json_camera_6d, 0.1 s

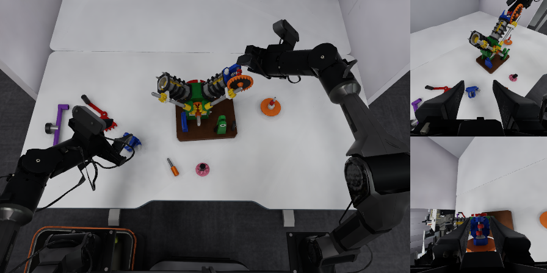R 114 -200 735, -65 -19 74, 70 23 67, 41. L -221 -15 683, 44 -35 83, 79 59 -17, 60. Camera 849, 2 -39 -92
{"right": {"position": [0.114, -0.200, 0.735], "rotation": [0.299, -0.954, 0.020, 0.701, 0.233, 0.674], "gripper": 0.041}, "left": {"position": [-0.221, -0.015, 0.683], "rotation": [0.428, -0.731, -0.531, 0.792, 0.586, -0.169], "gripper": 0.060}}

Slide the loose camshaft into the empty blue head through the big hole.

{"right": {"position": [0.141, -0.213, 0.741], "rotation": [0.344, -0.932, -0.113, 0.773, 0.213, 0.597], "gripper": 0.042}, "left": {"position": [-0.227, -0.004, 0.701], "rotation": [0.465, -0.772, -0.433, 0.851, 0.525, -0.023], "gripper": 0.060}}
